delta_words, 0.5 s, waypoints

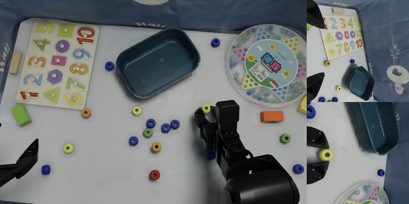R 162 842 195, -8 73 68, 99 0 13, 27. L -308 656 104, 29 59 76, 93 2 -37, 92. Camera 878, 0 97 25, 100 0 0

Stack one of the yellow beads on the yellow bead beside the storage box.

R up 64 away 5 tipaway 1 close 10
